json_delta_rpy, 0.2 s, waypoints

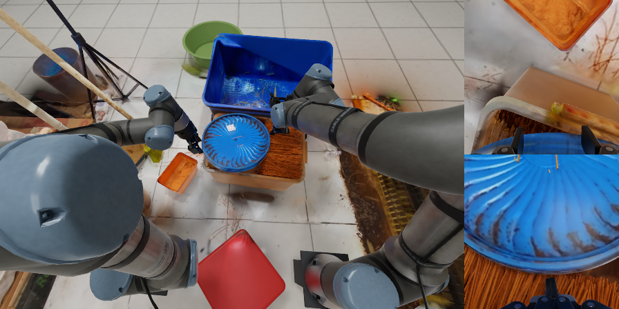R 551 -138 287, -17 35 -92, 97 25 -8, 0. L 464 183 292, -2 -26 -96, 96 25 -9, 60. Camera 71 -3 1015, 44 5 -89, 6 -100 -3

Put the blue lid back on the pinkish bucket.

{"right": {"position": {"x": -1.5, "y": 4.7, "z": -1.0}, "rotation": {"roll": 0.0, "pitch": 0.1, "yaw": 0.1}}, "left": {"position": {"x": 1.3, "y": -3.7, "z": 0.1}, "rotation": {"roll": 0.0, "pitch": -0.2, "yaw": 0.1}, "grip": 0.68}}
